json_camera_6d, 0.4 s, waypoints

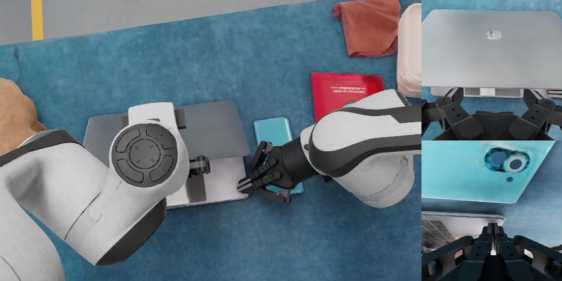R 70 87 899, -72 42 55, 27 90 -34, 2. L -78 56 811, -3 13 99, 99 -12 5, 85. Camera 905, 0 -35 -94
{"right": {"position": [0.070, 0.087, 0.899], "rotation": [0.643, 0.100, 0.759, 0.266, 0.900, -0.344], "gripper": 0.002}, "left": {"position": [-0.078, 0.056, 0.811], "rotation": [-0.130, -0.984, 0.123, 0.991, -0.125, 0.045], "gripper": 0.085}}

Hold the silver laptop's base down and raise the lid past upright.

{"right": {"position": [0.070, 0.083, 0.903], "rotation": [0.644, 0.098, 0.759, 0.261, 0.904, -0.338], "gripper": 0.000}, "left": {"position": [-0.089, -0.019, 0.793], "rotation": [-0.131, -0.985, 0.109, 0.991, -0.127, 0.049], "gripper": 0.085}}
